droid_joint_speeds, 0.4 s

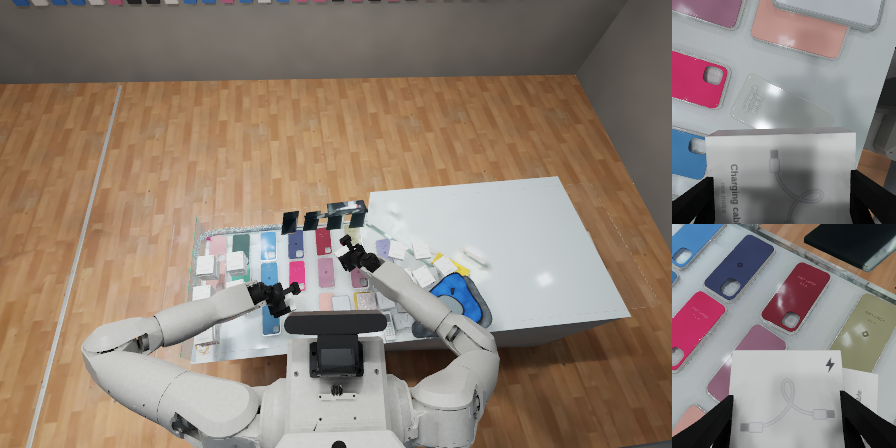R joints -25 -36 54 93 -49 -39 -9, 596 -62 61, 53 40 -75, 59 -81 -1, 62. L joints 53 65 -96 -114 42 41 14, 397 188 68, 11 -32 -94, -94 -34 1, 74. Camera 8 3 1411, 48 -2 -88, -3 -100 0

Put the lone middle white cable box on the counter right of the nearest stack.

[-0.11, 0.17, 0.12, -0.07, 0.04, -0.06, -0.01, 0.37, -0.07, 0.16, 0.06, -0.01, -0.30, -0.16, 0.30, 0.23]
